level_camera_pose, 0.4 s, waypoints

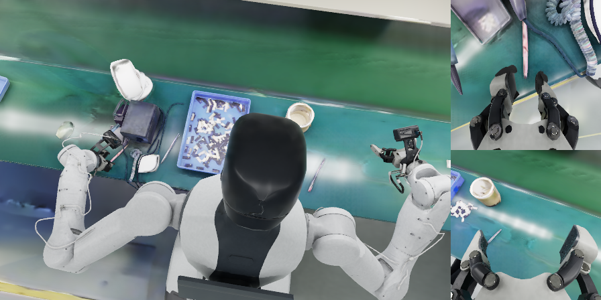R 548 1148 373, -18 58 79, 98 1 22, 120. L -468 1391 369, 12 96 27, 73 10 -68, 29. Camera 1428, 0 96 29, 100 0 0
R637787343482558579598501522120 L383848342512596527573510432029

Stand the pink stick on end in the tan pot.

L383849343512596527573510432028
